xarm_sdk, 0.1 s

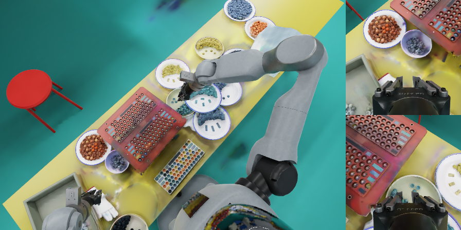R 480 -317 124, 28 25 -92, 67 -74 0, 21. L 379 258 183, 26 -22 -94, -65 -76 0, 23. Camera 154 26 1148, 25 -24 -94, -68 -73 0
right.set_servo_cartesian([480.0, -316.7, 123.8, 179.9, -22.4, 41.9])
right.set_gripper_position(174)
left.set_servo_cartesian([379.0, 258.4, 182.8, -179.8, -19.8, -40.8])
left.set_gripper_position(193)

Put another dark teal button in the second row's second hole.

right.set_servo_cartesian([495.1, -343.5, 87.9, 179.7, -20.6, 47.4])
right.set_gripper_position(206)
left.set_servo_cartesian([379.0, 258.6, 182.9, -179.8, -19.9, -40.8])
left.set_gripper_position(211)
